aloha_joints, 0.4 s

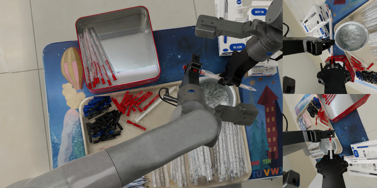R joints 41 40 -72 -70 21 37 59, 341 -164 116, -23 39 -89, 87 -33 -37, 9. L joints -23 4 78 -79 67 48 -49, 369 -84 127, 57 -13 -81, -72 39 -57, 6. Camera 158 52 1198, 15 -2 -99, -11 -99 0
[-0.400, 0.073, 1.365, -1.387, 1.173, 0.841, -0.857, 0.09, 0.715, 0.701, -1.265, -1.214, 0.373, 0.654, 1.027, 0.13]

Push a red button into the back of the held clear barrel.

[-0.397, 0.037, 1.379, -1.354, 1.180, 0.850, -0.856, 0.00, 0.715, 0.701, -1.264, -1.214, 0.373, 0.654, 1.027, 0.00]
